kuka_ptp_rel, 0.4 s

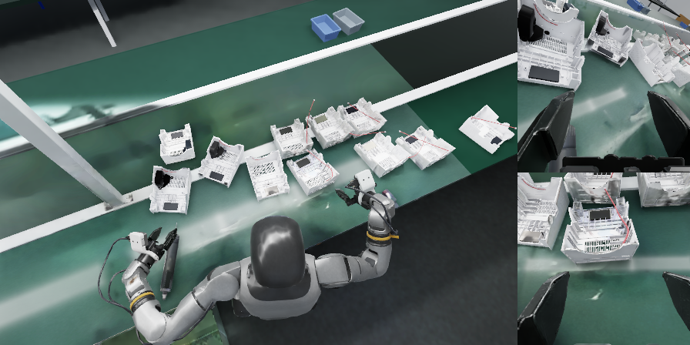R joints -12 -52 -33 -18 18 72 58, 298 -277 164, 72 31 -62, 36 -93 -5, 82. L joints 56 62 47 2 -83 16 -57, 179 345 148, 88 -38 -28, -24 -87 43, 65. Camera -120 49 1053, 48 -2 -87, -5 -100 -1

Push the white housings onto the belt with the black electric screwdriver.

R: GRIP(81.8)
L: PTP_REL {A1 6.96, A2 -15.70, A3 -1.55, A4 3.01, A5 20.50, A6 -17.75, A7 -3.47}
L: GRIP(66.2)
